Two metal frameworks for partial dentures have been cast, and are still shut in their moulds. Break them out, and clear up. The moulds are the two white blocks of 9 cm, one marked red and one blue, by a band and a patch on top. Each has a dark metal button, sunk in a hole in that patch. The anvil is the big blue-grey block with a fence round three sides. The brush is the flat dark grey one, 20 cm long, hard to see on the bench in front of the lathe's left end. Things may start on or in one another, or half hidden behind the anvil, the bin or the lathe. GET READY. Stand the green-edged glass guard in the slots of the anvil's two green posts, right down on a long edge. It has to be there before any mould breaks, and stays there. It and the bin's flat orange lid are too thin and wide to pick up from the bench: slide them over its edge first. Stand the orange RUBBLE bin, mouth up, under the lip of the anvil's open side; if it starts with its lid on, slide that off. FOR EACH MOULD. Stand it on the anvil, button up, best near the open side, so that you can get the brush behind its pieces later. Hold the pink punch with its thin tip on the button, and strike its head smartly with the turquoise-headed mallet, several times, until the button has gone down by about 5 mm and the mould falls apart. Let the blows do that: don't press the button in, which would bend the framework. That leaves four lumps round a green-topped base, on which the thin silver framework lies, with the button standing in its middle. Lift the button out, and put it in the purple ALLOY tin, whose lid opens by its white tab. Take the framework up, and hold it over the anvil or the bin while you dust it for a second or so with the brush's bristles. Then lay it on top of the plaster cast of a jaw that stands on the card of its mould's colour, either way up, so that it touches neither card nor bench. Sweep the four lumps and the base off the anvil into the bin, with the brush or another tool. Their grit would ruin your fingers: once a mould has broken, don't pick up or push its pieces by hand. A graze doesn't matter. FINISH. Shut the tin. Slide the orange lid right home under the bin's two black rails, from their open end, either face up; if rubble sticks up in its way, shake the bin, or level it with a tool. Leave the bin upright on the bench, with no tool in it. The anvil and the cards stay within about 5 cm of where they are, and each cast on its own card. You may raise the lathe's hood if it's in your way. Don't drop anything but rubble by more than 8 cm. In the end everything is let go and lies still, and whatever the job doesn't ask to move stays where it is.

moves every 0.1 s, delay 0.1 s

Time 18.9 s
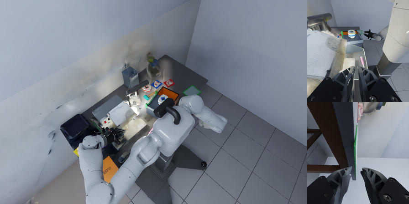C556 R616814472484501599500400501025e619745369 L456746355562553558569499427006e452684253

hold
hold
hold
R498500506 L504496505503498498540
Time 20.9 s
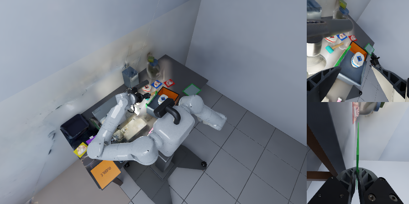C556 R610807483479497598499400497003e620744375 L494739422548566558585448489068e427722319

R459447497517480494498 L526558497487486530500
R454449495518479494498 L526553488492488526500
R452450494519479495498 L524548486495490525500
R451452491518479495498 L517535487497493518500e526483542
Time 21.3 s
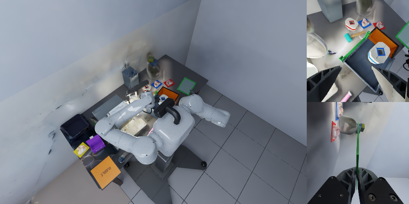C556 R593786481452477585496404472003e625738378 L502761422504586551598485516068e434714345

R450453490518480495498 L511523491498497511500e518476528
R448455486518481496498e502495511 L499510497500498507500
R446456484519481496498e501498511 L499503499
R446457483519482496498 L498501499e500478502
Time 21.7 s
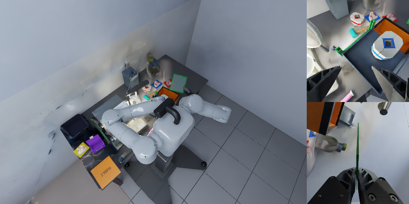C556 R571768476428463559500415448003e627734384 L507769419490587549598499522068e441708356

R444458482519481496498 L499501499e500472503
R444462479520480495498 L496499500
R444464479522480494498
R444467478524479492498e495494532 Le503475502
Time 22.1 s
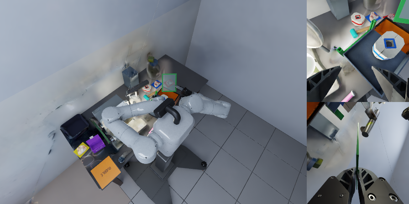C556 R548753468413458526511432427003e627731394 L506769419489586549598500522068e441702357

R444470477525478491498e493490537 Le504466503
R448475478526479489498 L496499501
R450480477527478488498
R456486479528477486498 Le505476502
